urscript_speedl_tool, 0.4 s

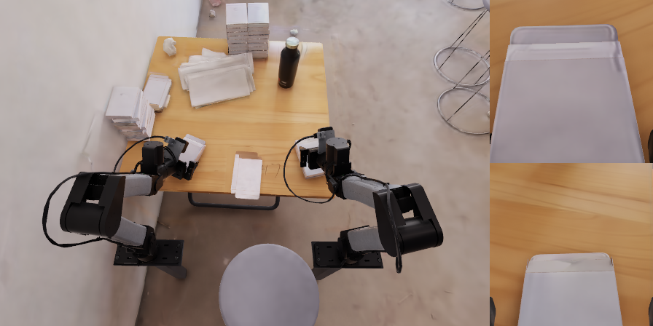R 230 873 522, -17 54 83, 98 0 20, 98. L -232 919 506, 34 64 68, 89 0 -45, 98. Camera 956, -1 88 47, 100 1 0

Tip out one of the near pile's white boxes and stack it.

speedl(in_tool([0.000, 0.000, 0.000, 0.00, 0.00, 0.00]), a=5) # right
rq_move(0) # right
speedl(in_tool([0.000, -0.001, 0.000, 0.00, 0.00, 0.00]), a=5) # left
rq_move(13) # left
